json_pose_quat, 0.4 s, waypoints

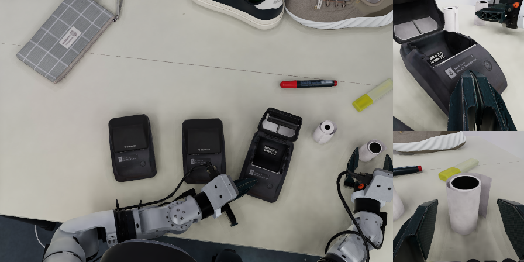R 353 -372 36, 99 -11 -12, -12 -99 -2, 60. L 260 -129 42, 56 -81 -17, -82 -57 0, 0. Camera 55 -44 915, 32 5 -95, 14 -99 0
{"right": {"position": [0.353, -0.372, 0.036], "rotation": [0.032, 0.745, -0.051, 0.664], "gripper": 0.060}, "left": {"position": [0.260, -0.129, 0.042], "rotation": [0.296, 0.678, -0.355, 0.571], "gripper": 0.000}}

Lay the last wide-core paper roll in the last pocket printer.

{"right": {"position": [0.364, -0.371, 0.032], "rotation": [0.030, 0.746, -0.043, 0.664], "gripper": 0.056}, "left": {"position": [0.258, -0.128, 0.029], "rotation": [0.298, 0.677, -0.359, 0.569]}}
